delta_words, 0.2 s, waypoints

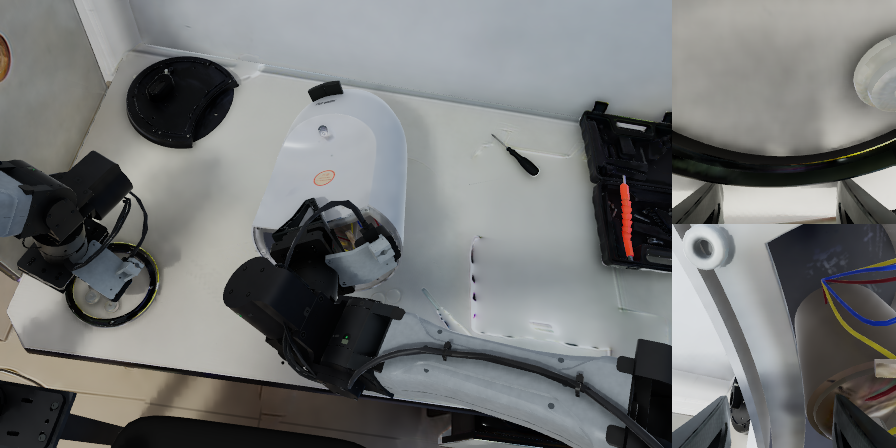R 36 541 284, 8 31 95, 50 81 -30, 52. L -336 706 281, -31 94 13, -40 0 -92, 57. Camera 720, 9 88 46, 99 -11 0

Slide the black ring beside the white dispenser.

R left 1 up 9 near 15 tipnear 1 ccw 3 tipleft 4 open 41 L right 21 up 2 near 13 tipnear 2 ccw 2 tipright 4 close 1
